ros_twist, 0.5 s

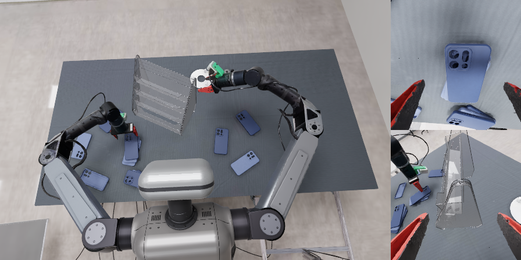R 572 -114 313, 25 80 -54, 83 -46 -31, 79. L 429 298 89, -16 -1 -99, 6 -100 0, 97. Camera 79 -44 1141, 32 -2 -95, -8 -100 -1

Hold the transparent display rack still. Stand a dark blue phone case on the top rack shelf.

right_twist: {linear: {x: 0.021, y: 0.068, z: -0.040}, angular: {x: 0.00, y: 0.00, z: 0.00}}
right_gripper: {position: 0.075}
left_twist: {linear: {x: 0.010, y: -0.008, z: -0.090}, angular: {x: 0.00, y: 0.00, z: 0.00}}
left_gripper: {position: 0.094}
